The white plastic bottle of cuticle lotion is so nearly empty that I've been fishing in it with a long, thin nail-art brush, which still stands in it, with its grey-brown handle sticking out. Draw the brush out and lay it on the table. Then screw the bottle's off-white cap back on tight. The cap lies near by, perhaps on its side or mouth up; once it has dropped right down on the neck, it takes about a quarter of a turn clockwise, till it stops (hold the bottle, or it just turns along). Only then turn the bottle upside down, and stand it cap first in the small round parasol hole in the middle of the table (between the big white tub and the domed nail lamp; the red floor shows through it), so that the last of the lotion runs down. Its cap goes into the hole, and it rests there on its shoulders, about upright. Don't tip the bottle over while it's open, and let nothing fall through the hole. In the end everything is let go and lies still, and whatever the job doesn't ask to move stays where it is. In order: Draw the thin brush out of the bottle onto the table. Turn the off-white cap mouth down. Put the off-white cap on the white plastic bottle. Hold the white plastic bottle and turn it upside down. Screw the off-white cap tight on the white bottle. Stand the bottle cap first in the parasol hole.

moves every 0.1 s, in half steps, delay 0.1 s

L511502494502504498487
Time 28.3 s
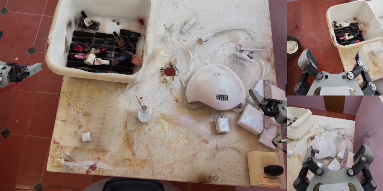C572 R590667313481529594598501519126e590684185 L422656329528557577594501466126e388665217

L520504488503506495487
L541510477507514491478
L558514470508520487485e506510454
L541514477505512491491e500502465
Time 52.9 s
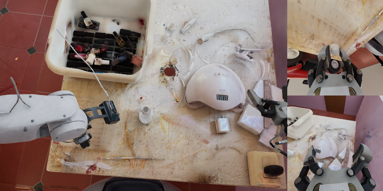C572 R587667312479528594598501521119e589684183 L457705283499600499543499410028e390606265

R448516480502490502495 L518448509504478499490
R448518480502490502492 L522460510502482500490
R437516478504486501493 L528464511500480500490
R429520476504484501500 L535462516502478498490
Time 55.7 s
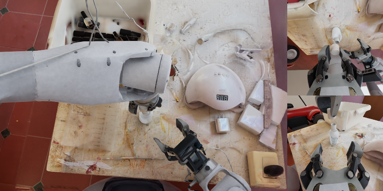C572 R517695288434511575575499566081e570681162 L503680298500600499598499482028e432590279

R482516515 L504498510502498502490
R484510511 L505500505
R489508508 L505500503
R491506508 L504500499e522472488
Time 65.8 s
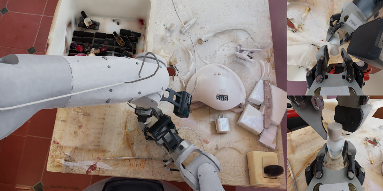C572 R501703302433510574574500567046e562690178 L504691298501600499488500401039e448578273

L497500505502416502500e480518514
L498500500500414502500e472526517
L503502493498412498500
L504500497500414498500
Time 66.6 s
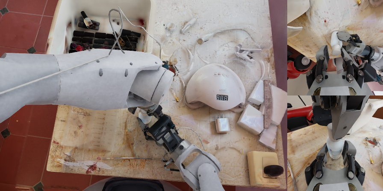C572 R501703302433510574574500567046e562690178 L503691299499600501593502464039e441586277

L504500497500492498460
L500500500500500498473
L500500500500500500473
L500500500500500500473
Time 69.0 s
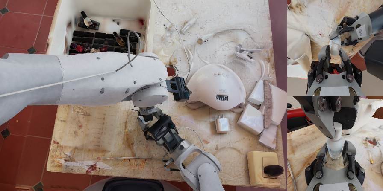C572 R502703302434510574574500567046e562690178 L503691299500600501522501402028e442584277

hold
L500500500500514500490
L500500500500528500490
L502500500500518500490
hold
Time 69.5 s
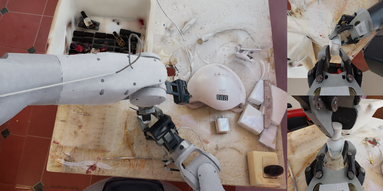C572 R502703302434510574574500567046e562690178 L503691299500600501511501401028e442584277

hold
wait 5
L502500498500502500517
L502500498500502500517
L502500498500500500514
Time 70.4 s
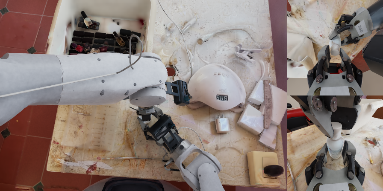C572 R501703302433510574574500567046e562690178 L503691299500600501510501400035e442584277

hold
hold
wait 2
L500488500
L500476500
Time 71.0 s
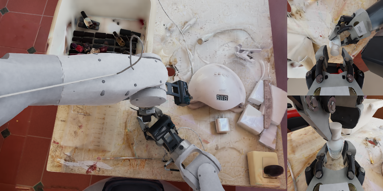C572 R501703302433510574574500567046e562690178 L503691299500600501510501400043e442583276

L500454500501496496506
L498440498503492491506
R502492500500498500490 L497430494506484487509
R504486497502496502490 L496430489507478483506
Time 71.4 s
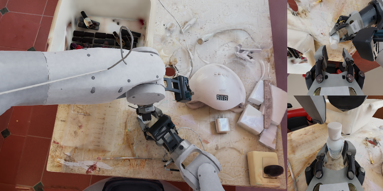C572 R501703302433511574574500567046e562690178 L503681298504600502515501401049e437579274

R505458493507492505490 L498434486508476478509e422480481
R507434491510488509490 L497438484510474476506e417490479
R508408488512484512490 L497440480510474474508
R512396486515482514490 L497440480510474474506
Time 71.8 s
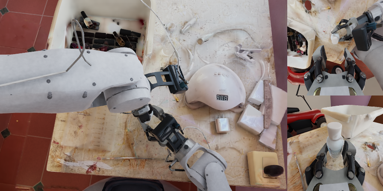C572 R502694300428505569569501572046e565690179 L503668296518598511534504406059e423574270

R512398486515484514490 L495440483508472474508
R510412486514486510490 L495440483508472476506
R507438491511490506490e546496519 L497446484508476478500
R505458495507494505490e550494518 L497454484509480480500e450510480
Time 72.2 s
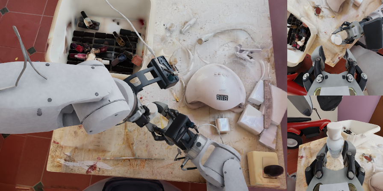C572 R504676297421492560561501580046e569690182 L502656292531592522554502416067e410572264

R499480494473492523490 L496470490506486487500e466514490
R497490496444490542490 L501482492503492491500
R500496500451494537490 L501490496501496496500
R500498502442494542490 L500494498
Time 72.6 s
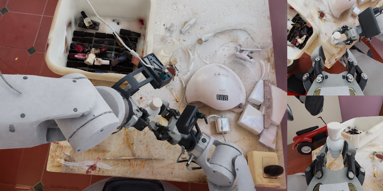C572 R504672296419490558553531579046e573690183 L502651290536589529561500421067e404573261

R500498500424490555490
R500500500419488558490
R500500502419490558490
R500498502419490558490
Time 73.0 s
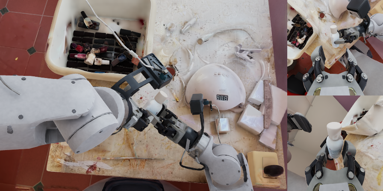C572 R504672296419490558523585547046e571690183 L502650290537588529561500421067e404573261

R500498500417490559490
R502498500417490561490
R502498500419490560490
R502498502419492560490
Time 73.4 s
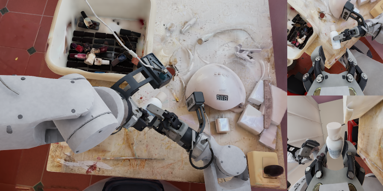C572 R504672296419490557479597486046e562691182 L502650290537588529561500421067e404573261

R505498503419492560490
R504496501419490560490
R505496503417492561490
R505496503417492561490
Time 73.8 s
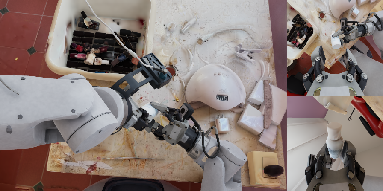C572 R504671296419489558447555435046e547690182 L502650290537588529561500421067e404573261

R497506494405486565490e537504492
R490506490425484551490e521502494
R485508484447484535490
R487506484469488519490
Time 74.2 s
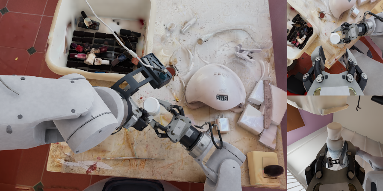C572 R505671298421489560439510421046e549691181 L502650290537588529561500421067e404573261

R495500495492496503490e508500499
R500496500e512502500
R500496500
R500494500
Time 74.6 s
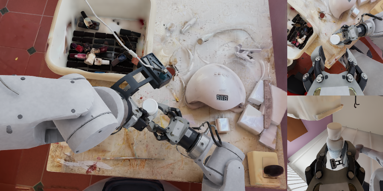C572 R504672296419491558442501419046e550691181 L502650290537588529561500421067e404573261

R500494500
R500496500
hold
hold
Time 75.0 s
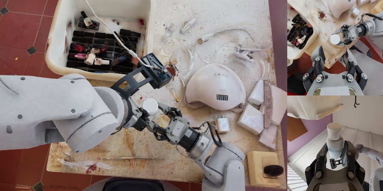C572 R504672296419490558442501419046e550691181 L502650290537588529561500421067e404573261

hold
L505514505
L512528508
L514540510498500500495
L514542510498500500495
L512536510
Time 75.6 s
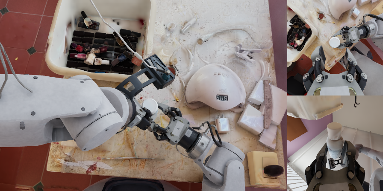C572 R504672296419490558442501419046e550691181 L504655292538588529561500421065e406575263

L510530509
L505520507
L505518505
L505516505
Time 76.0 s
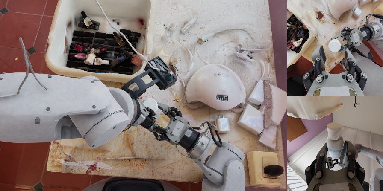C572 R504672296419490558442501419046e550691181 L506660293538588528561499421064e409577266

L505516505
L505514505
L505514505e504516511
L503514506e504516511
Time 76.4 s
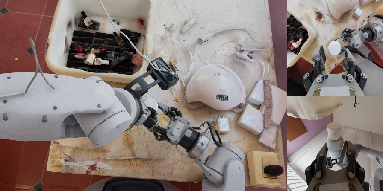C572 R504672296419490558442501419046e550691181 L507663294537588529561500421064e411578268

L504510501
L502506502500500500460
L502502502502500500460
L500502502502500500460
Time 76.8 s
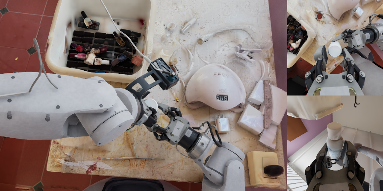C572 R504672296419490558442501419046e550691181 L507664294537588528561499421047e411579269

L500502502500500500460
L500502502500500502460
L500502500500500502460
hold
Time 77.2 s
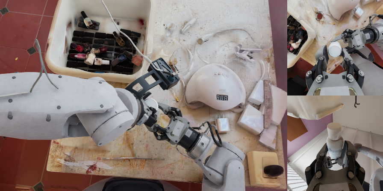C572 R504672296419490558442501419046e550691181 L508664295537588529561500421043e411579269

hold
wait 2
R500498500500500500527
R500498500500500500527
R500500500500500500523
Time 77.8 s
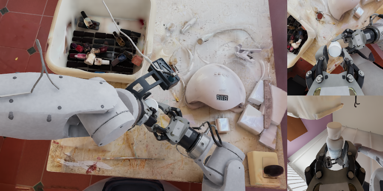C572 R504671296419490558442501419057e550691181 L507664294537588529561500421043e411579269

R500504502498500500506
R500504502
hold
hold
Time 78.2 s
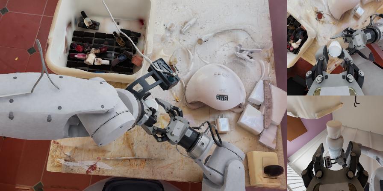C572 R504671296419490558442500418071e550690181 L507664294537588529561500421043e411579269

R506502497500504500500
R511502494500508500500
R524504484500514500500e535488454 L504502511
R534504476500520500500e546480437 L510506523
R531510468498518498500 L518514544
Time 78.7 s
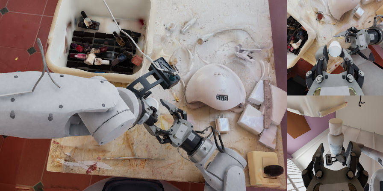C572 R508671295424489564435501424071e553689176 L508664296537588529561500421043e412580270

R530506471498518500500 L522520559
R523504482500514500500e533478458 L517514550
R512504490500508500500e547486476 L517514550e519526517
R504504489500504500500 L522518559e524532522
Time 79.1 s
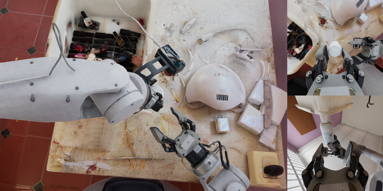C572 R514672291432489573427501432071e557684165 L512667306537588529561501421043e417582273

R505500491 L527520566
R505500493498502500500 L518514544
R504498497e519496495 L516516544
Re524498498 L522522555
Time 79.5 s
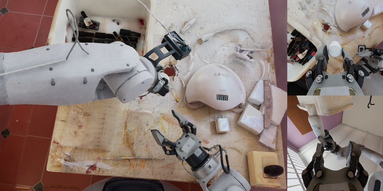C572 R515673289434490574425500434071e560683163 L516670316537588529561500421043e423587276

L524526567
L514518544
L513522542e520534513
L519532552e531544515
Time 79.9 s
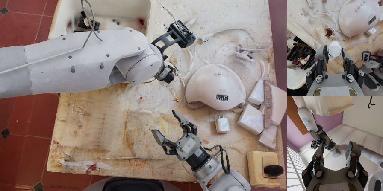C572 R515673289434490574425500434071e562683163 L520675327537588529561501421043e430592279

L523536555
L515524538
L509524531
Re514498500 L509526529
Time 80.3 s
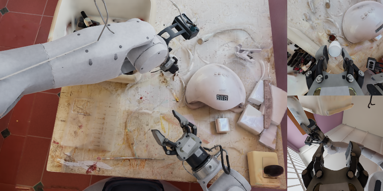C572 R515673289434490574425500434071e563683163 L524680335537588529561500421043e436598281

Re514498500 L509526527
L506520523
L505516519
L505512515
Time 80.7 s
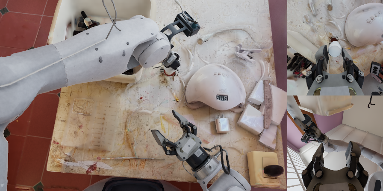C572 R515673289434490574425500434071e564683163 L526684340537588529561500421043e440602282

L504510511
L502510510
L502510510
L502510510
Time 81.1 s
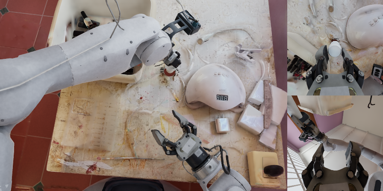C572 R515673289434490574425500434071e564683163 L527686343537588529561500421043e443604282

L502510510
L501506506
hold
hold
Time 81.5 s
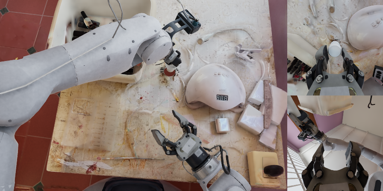C572 R515673289434490574425500434071e564683163 L527687344537588529561500421043e444606282

hold
L498506500
L498512500
L498510500
L500508500
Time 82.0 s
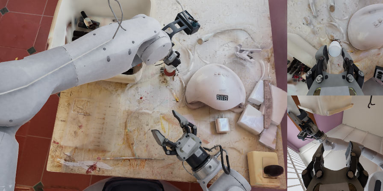C572 R515673289434490574425500434071e564683163 L527689344537589529561500421043e444606282

L500510500
L500514500
L500514500
L500508500
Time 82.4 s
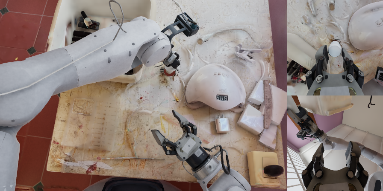C572 R515673289434490574425500434071e564683163 L527691344537589529561500421043e445608282

L500508500
L502510500
L502514500
L500514500
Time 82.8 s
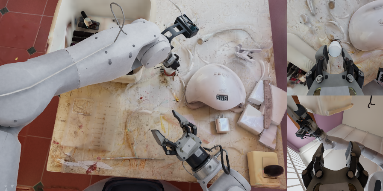C572 R515673289434490574425500434071e564683163 L527693344537589529561500421043e445608282

L500510502
L500510502
L500510500
L500514500
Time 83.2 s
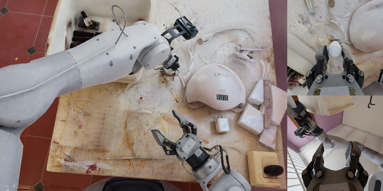C572 R515673289434490574425500434071e564683163 L527695344537589529561500421043e445610282

L500514500
L500510500
L500508500
L502510502
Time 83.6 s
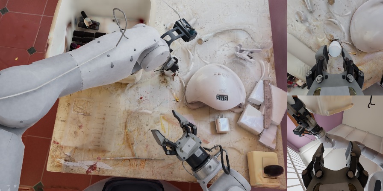C572 R515673289434490574425500434071e564683163 L527698344537589529561500421043e446611282

L502514502
L500514500
L500510500
L500510500
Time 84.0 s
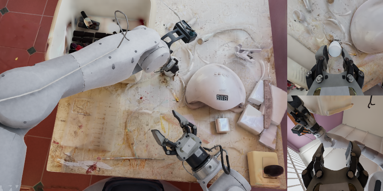C572 R515673289434490574425500434071e564683163 L527699344537588529561500421043e446612282

L500500500
L500500500
hold
hold
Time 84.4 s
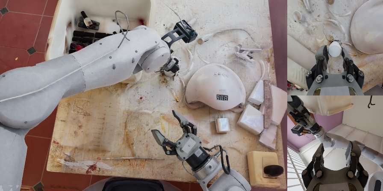C572 R515673289434490574425500434071e564683163 L528699344537588529561500421043e447613282

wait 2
L500500500500500500520
L500500500500500500520
L500502500500500500517
hold
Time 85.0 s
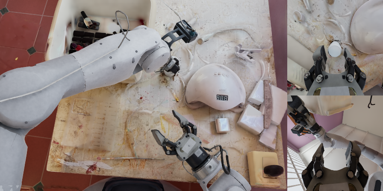C572 R515673289434490574425500434071e564683163 L528699344537588529561500421059e447613282

hold
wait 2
L497488496
L493476495
L484446491
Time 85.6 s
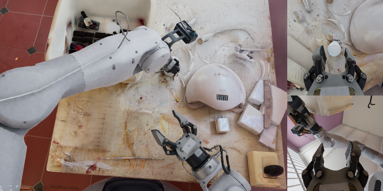C572 R515673289434490574425500434071e564683163 L527699343537589529561500421061e445611282

L480422487
L479410485
L479410483
L484432487e459472495
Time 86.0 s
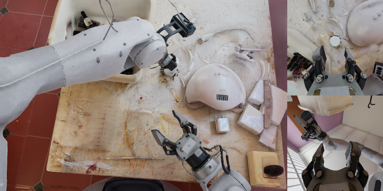C572 R515673289434490574425500434071e564683163 L523685340536589529561500421061e438603282

L491454493e471488497
L499480494
L500492498
L498496500
